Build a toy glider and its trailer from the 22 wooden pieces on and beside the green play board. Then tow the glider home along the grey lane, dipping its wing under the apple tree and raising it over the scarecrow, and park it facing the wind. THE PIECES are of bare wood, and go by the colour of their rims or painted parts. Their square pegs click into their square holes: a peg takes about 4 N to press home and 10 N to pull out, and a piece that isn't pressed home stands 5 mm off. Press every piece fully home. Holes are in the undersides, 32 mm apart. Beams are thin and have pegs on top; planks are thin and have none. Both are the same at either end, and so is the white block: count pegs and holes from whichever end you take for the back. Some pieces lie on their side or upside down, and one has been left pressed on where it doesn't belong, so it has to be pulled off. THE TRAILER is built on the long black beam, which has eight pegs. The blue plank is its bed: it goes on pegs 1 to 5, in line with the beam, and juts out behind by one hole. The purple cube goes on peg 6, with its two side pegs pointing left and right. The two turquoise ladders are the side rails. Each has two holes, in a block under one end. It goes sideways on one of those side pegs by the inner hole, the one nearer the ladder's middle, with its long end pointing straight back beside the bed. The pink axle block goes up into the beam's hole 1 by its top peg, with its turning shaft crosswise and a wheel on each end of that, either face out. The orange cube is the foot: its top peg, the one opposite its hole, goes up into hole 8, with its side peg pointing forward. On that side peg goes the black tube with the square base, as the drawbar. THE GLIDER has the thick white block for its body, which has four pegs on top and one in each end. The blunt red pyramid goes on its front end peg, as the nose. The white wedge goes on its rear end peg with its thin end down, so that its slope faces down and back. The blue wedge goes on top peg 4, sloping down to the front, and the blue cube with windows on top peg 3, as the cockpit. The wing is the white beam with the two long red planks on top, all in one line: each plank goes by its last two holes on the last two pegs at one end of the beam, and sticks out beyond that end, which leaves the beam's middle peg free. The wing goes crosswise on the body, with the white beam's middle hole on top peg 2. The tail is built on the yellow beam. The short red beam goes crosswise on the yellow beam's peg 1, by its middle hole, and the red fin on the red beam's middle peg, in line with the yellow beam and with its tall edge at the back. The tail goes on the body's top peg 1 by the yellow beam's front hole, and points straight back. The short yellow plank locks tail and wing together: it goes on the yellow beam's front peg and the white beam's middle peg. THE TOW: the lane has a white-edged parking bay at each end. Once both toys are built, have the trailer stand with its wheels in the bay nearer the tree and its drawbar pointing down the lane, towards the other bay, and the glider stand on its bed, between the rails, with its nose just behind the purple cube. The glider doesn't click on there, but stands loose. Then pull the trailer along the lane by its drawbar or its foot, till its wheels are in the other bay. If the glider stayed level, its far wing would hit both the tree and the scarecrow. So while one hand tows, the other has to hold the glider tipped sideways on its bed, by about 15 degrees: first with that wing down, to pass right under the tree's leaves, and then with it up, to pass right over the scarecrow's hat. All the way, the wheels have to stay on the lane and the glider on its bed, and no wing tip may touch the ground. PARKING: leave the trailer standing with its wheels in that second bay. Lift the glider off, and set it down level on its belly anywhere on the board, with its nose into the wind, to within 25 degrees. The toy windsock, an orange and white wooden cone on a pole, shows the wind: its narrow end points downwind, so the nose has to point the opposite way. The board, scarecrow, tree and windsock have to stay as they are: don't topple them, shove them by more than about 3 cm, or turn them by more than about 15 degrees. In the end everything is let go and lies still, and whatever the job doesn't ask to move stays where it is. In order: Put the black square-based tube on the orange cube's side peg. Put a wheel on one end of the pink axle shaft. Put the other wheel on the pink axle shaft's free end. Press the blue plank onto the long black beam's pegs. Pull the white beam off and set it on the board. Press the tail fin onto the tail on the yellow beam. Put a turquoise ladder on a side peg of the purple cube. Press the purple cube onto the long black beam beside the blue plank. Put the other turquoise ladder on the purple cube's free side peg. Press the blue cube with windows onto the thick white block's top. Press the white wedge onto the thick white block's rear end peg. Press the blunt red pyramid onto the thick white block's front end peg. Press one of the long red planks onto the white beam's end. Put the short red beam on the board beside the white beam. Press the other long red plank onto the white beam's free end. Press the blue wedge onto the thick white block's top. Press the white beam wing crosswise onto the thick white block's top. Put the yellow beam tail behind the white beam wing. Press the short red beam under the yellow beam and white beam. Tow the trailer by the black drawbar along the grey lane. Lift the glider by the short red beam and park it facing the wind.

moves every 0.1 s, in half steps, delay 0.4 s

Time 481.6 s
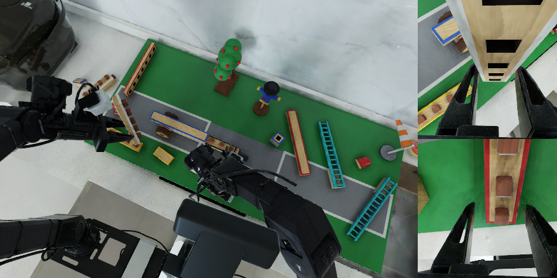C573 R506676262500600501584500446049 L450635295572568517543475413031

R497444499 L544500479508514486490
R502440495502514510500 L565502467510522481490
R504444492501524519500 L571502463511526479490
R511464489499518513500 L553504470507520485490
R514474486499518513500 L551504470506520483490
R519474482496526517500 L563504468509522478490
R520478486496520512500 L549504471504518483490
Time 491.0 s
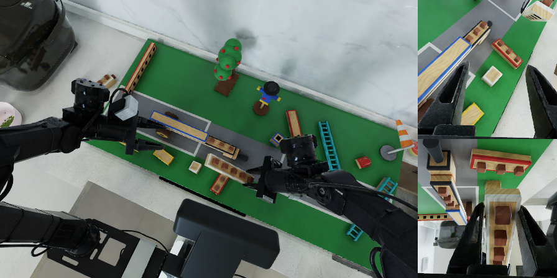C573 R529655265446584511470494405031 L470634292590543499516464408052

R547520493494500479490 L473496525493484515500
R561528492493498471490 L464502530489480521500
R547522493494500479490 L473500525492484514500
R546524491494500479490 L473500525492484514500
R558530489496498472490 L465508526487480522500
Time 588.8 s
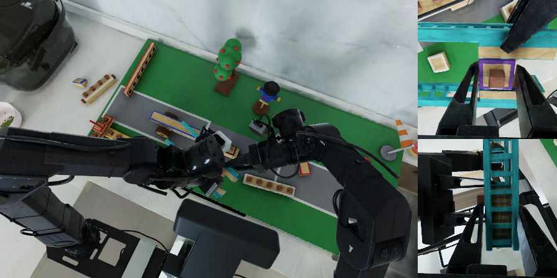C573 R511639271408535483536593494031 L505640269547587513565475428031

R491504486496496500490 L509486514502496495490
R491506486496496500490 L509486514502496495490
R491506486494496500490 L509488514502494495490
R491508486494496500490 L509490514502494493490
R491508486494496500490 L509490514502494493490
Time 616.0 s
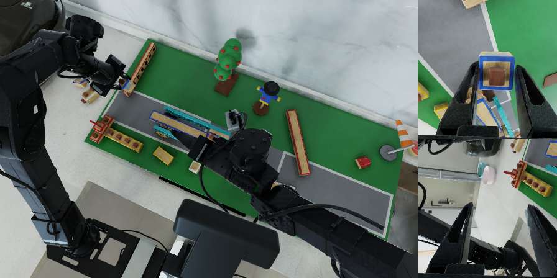C573 R484620286422531554544589511053 L431651341516596525563471572031

R507518485519490489500 L440522529500498523490
R509524484522490485500 L433522532502496527490
R510524486518492487500 L438520529501496525490
R512528487520492486500 L440526529500498523490
R515532488524490485500 L437530530501498525490
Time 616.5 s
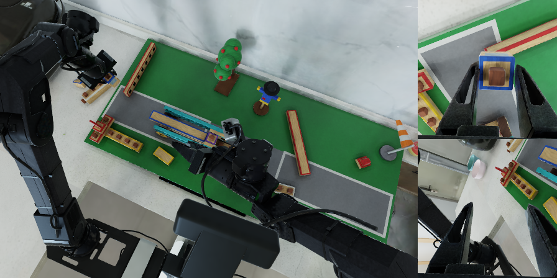C573 R484623282421530553551581529053 L419655347496597526567483572031

R513532489517492487500 L445528525501496521490
R517540489520490486500 L461532517501498515490
R520550486527488481500 L471540513500500511490
R524570485526488479500 L478528504498498507490
R523578483526486479500 L487514499
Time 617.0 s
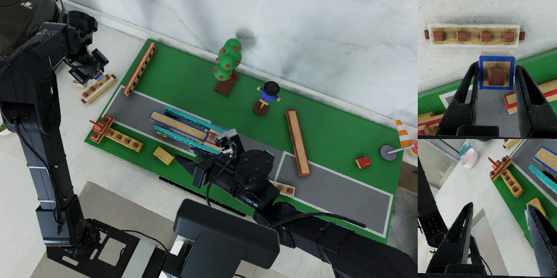C573 R486629278420530552556567548053 L405662354475593526568498573031

R527582486526488479500 L492504496
R529582485526488478500 L493500498
R522558490514494486500 L493500498
R521556492513494489500 L493500498
R522562492522490485500 L495500498
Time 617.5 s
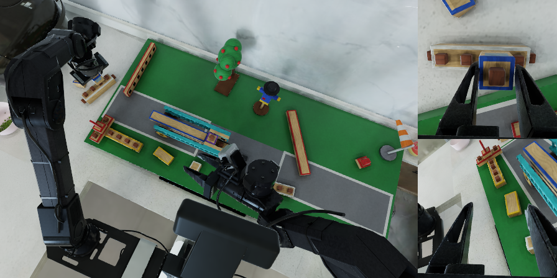C573 R491642275418528550558540571053 L402667356470592526568502573031

R522564492516494485500
R521564492510494488500
R518552496513492489500
R518550497511496489500
R514542497508496493500
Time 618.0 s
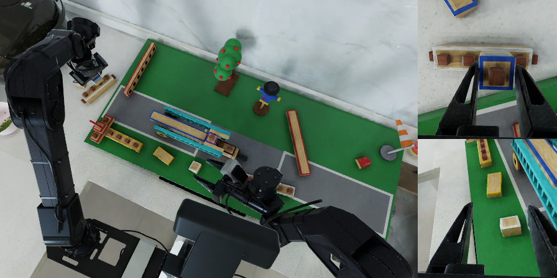C573 R496656273418530549556520580053 L401667356470592526568502573031

R511532496506496493500
R508526499506498493500
R504520500505498496500
R504522499505498496500
R504522500505498496500
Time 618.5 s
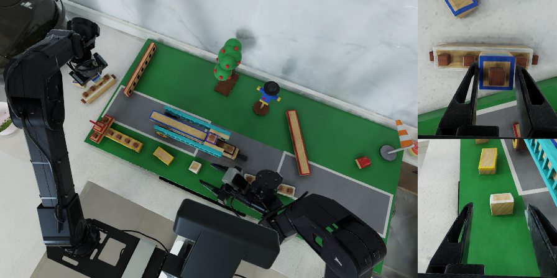C573 R499666272418531548553506585053 L401667356470592526568502573031

R504520500503498497500
R504520500503498497500
R504514500
R504510500
R503504501
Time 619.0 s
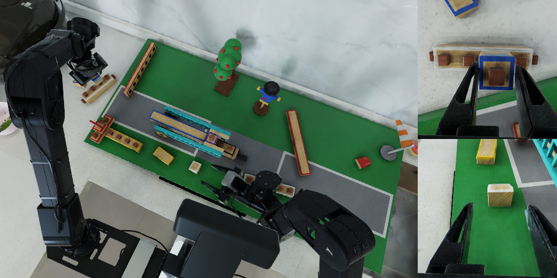C573 R499669272418531548551502586053 L401667356470592526568502573031

R503502501
R503502501
R503504501
hold
hold
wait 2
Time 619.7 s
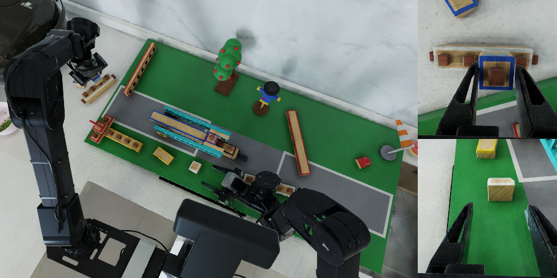C573 R500671272418531548551501586053 L401667356470592526568502573031

L500504500501502497490
L502508499502504495490
L501510497
L501512497
L501510497
L502510499499498498490
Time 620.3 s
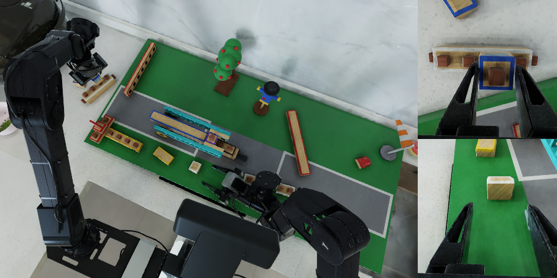C573 R500671272418532548551501586053 L401667356471592527569500573031

L500510500
L500508500
L500508500
L500510500
L502508499
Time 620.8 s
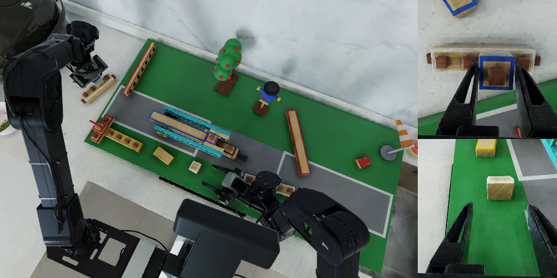C573 R500671272418532548551501586053 L401669356471592527568500573031

L501506497
L502504499
L502504499
L502504499
L502504499
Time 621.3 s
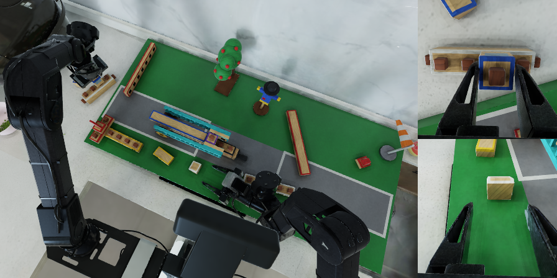C573 R500671272418532548551501586053 L400669356471592528568499573031

hold
hold
hold
hold
hold
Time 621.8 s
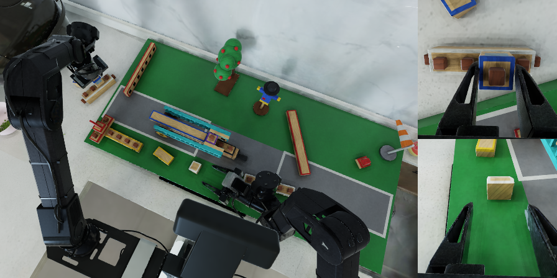C573 R500671272418532548551501586053 L401670356472592527568499573031

L503508497
L505514496498502501490
L506516493
L504516492496500500490
L503522490494500500490
L502522493494500500490
L504526492493502498490
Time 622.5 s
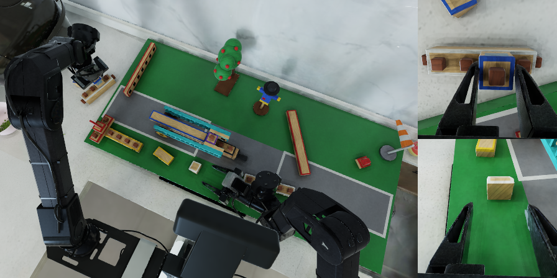C573 R500671272418532548551501586053 L400671356472592528568499573031

L503526490493502498490
L503522490494500500490
L503522490
L501522491
L501520491
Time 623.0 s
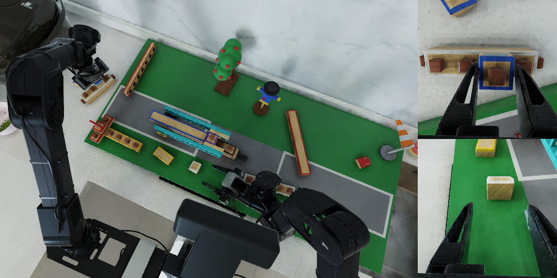C573 R500671272418532548551501586053 L400672356472592527568499573031

L501520491
L501520491
L501520491
L501520491
L501520491
L501518491
L501520491
L501520491
L501520491
L499508496498500501490
L496496501503498501490
L496498500500498500519
L497498499500500500519
L498498501500500500516
L500488504
L502486506
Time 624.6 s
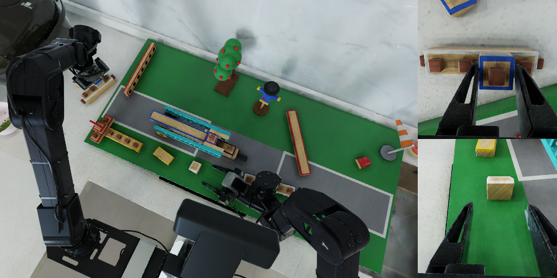C573 R500671272418532548551501586053 L400672356471592527568500573033

L502486506
L500488506
L509468496
L519446489
L523436487512502510500
L526442488522502519500
L525468482524502523500
